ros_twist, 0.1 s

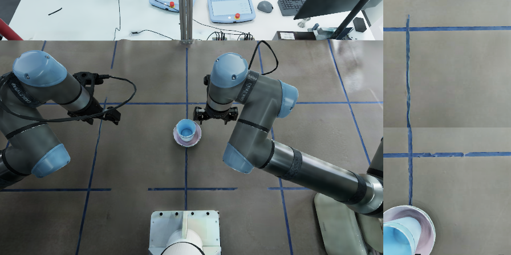R 438 -107 155, 0 0 -100, -1 -100 0, 88. L 434 291 173, 1 0 -100, -2 -100 0, 88. Camera 184 -22 786, 35 -1 -94, -1 -100 0

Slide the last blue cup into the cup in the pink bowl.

right_twist: {linear: {x: -0.017, y: -0.132, z: 0.032}, angular: {x: 0.00, y: 0.00, z: 0.00}}
right_gripper: {position: 0.088}
left_twist: {linear: {x: 0.000, y: 0.000, z: 0.000}, angular: {x: 0.00, y: 0.00, z: 0.00}}
left_gripper: {position: 0.088}
